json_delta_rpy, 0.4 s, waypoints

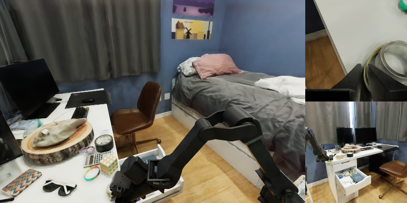R 467 -269 19, 64 -43 -63, -51 -86 7, 7. Camera 474 79 537, -40 -83 -39, -90 44 -2

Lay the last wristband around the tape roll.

{"arm": {"position": {"x": 13.5, "y": -17.8, "z": 40.0}, "rotation": {"roll": -0.5, "pitch": -0.1, "yaw": 0.4}, "grip": 0.18}}
